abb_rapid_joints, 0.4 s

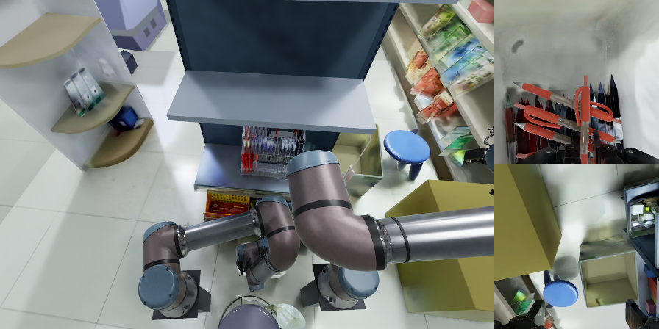R joints 0 -115 102 -89 -65 -63, 243 -661 432, 43 -21 -88, 42 91 -1, 87. L joints 12 1 107 -187 -96 204, 182 -19 -487, -13 16 -98, -97 17 16, 16. Camera -102 23 998, 57 -1 -82, -4 -100 -2
T_ROB_R: MoveAbsJ [-0.5,-115.1,101.8,-89.4,-64.9,-62.8], vmax, fine, tool0;
T_ROB_R: g_MoveTo 87.4;
T_ROB_L: MoveAbsJ [12.2,0.6,106.8,-187.0,-95.7,203.9], vmax, fine, tool0;
T_ROB_L: g_MoveTo 15.9;

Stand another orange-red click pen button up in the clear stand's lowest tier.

T_ROB_R: g_MoveTo 87.5;
T_ROB_L: MoveAbsJ [12.2,1.5,105.9,-186.9,-95.8,203.9], vmax, fine, tool0;
T_ROB_L: g_MoveTo 15.3;
